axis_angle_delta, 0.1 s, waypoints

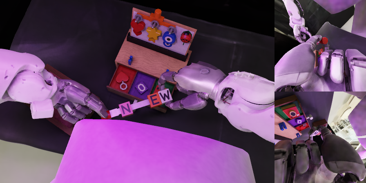R 354 -19 173, -24 44 -87, -88 -48 -1, 31, tips -49 -75 199, -46 -116 198, -26 -77 97, -6 -78 92, 12 -86 82. L 269 129 171, -43 -90 -2, 5 0 -100, 18, tips -44 83 193, -43 113 194, -27 81 95, -5 83 90, 13 89 80. Camera 174 24 794, 27 6 -96, 21 -98 0

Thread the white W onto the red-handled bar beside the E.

right position: -0.3 0.5 0.0; rotation: 0.95 -0.31 0.02 0.1; gripper: 0.0
left position: 0.0 -0.1 0.0; rotation: -0.73 -0.69 -0.01 0.3; gripper: 0.0; thumb: 0.0 0.0 0.0; index: 0.0 -0.1 0.0; middle: 0.0 0.0 0.0
